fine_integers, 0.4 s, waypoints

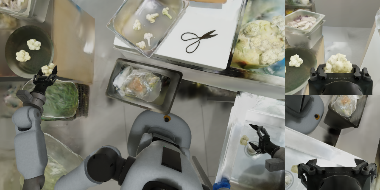R 263 -368 38, 21 32 -92, 84 43 34, 101. L 246 705 125, 79 29 -54, 37 -93 3, 66. Camera 285 103 1019, -2 11 -99, 33 -94 -11
26251,-36780,3805,15566,26429,6129,10104,24611,70455,12540,-25841,-5200,-14144,6565

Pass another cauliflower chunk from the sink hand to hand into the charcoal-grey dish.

22585,-47417,-8177,18574,25470,3361,10180,21975,84023,5529,-23828,-9934,-11460,5544
